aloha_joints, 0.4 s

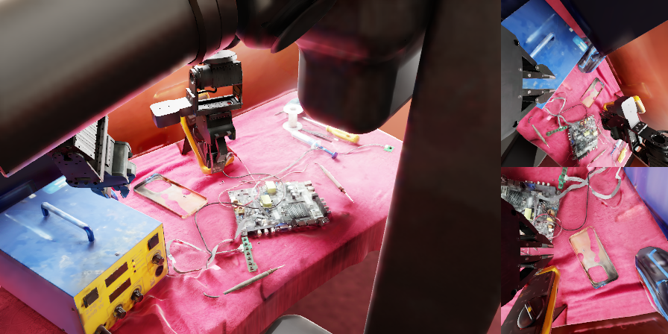R joints -59 -29 93 -93 -74 71 -15, 363 -114 69, 5 1 -100, 89 -45 4, 13. L joints -37 74 -66 -135 76 49 17, 318 169 200, 32 -39 -86, -76 -65 1, 19. Camera -231 518 677, 50 -64 -58, -79 -62 0
[-0.645, 1.294, -1.150, -2.359, 1.331, 0.862, 0.294, 0.18, -1.021, -0.511, 1.616, -1.626, -1.296, 1.242, -0.259, 0.12]

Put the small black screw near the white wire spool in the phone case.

[-0.645, 1.294, -1.150, -2.359, 1.331, 0.862, 0.294, 0.19, -1.155, -0.524, 1.879, -1.727, -0.969, 1.101, 0.065, 0.13]
